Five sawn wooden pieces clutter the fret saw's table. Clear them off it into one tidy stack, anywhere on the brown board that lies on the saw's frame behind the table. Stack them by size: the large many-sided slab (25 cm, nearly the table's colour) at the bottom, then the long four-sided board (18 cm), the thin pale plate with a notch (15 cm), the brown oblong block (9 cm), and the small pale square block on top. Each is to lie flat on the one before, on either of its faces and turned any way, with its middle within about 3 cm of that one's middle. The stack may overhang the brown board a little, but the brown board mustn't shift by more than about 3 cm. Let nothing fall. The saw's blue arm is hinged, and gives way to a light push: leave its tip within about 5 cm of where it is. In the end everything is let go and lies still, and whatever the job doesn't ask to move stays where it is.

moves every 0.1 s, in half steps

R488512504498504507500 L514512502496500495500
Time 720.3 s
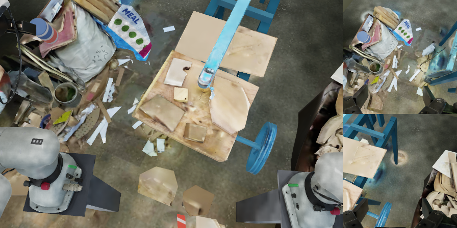C567 R652664367506587550600497494088e621622218 L385667388505587549600499491088e391622235

R477526510494506512500 L528526503494500489500
R452552520490514526500 L561552506485498478500
R430572530484518538500 L590574510481496469500
R404594540480526549486 L621594514475494461486
R392608547475530555486 L639606518471494457486
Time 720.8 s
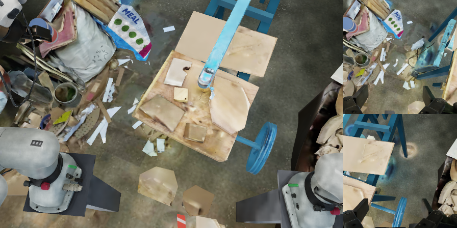C567 R642676369493590543597516484081e625616223 L397678387518590540598483494081e387617240

R382616547471534556470 L649614515467492455470
R381618546466538557483 L651614510464488457483
R378616543464540554468 L652612505461486460466
R379612540463542553483 L651610500460484463481
R378608536462544548468 L652606492460480465465
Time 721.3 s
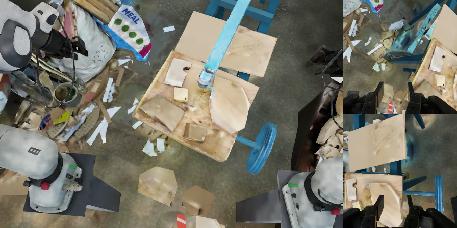C567 R621695375469590531582541460042e632604239 L423697386538589524591460505042e380605257

R380606532460546547483 L650604486458478469480
R379604527458550541472 L649602479457474475466
R379602524457550539487 L649598476457472481481
R379596524455552533488 L651592472457470488484
R379594524454554532500 L656588471458468492500
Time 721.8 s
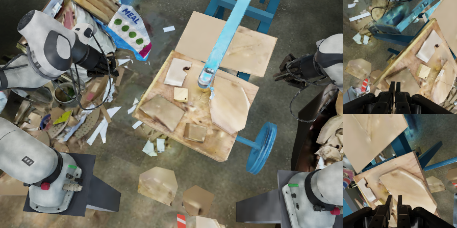C567 R596716377450584519548546425012e635594266 L453717378552585505579450535005e383594285

R377590526453556527500 L658586467459466499500
R376592524453556524500 L659586463460464504500
R375592522454556519500 L661584459462462507500
R374592521454556516500 L660584457463462509495
R379586522457554514500 L653580458467462510514
